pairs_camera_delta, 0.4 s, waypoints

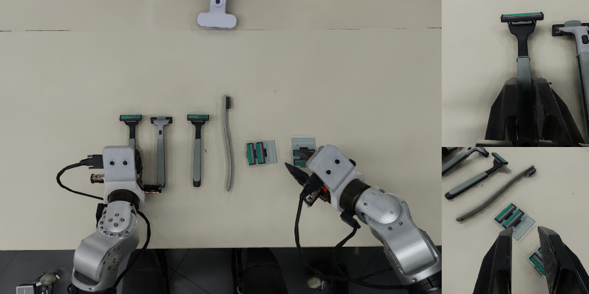R 122 23 778, -64 -42 64, 65 -75 16, 22. L -159 13 852, -1 -67 74, 100 -1 1, 12. Camera 852, 0 -19 -98

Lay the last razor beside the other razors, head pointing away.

R: position x=+0 y=+0 z=+0 rotation rx=+0.0 ry=+0.0 rz=+0.1 grip=+1 | L: position x=-2 y=+1 z=+1 rotation rx=-0.2 ry=+0.1 rz=-0.7 grip=-12
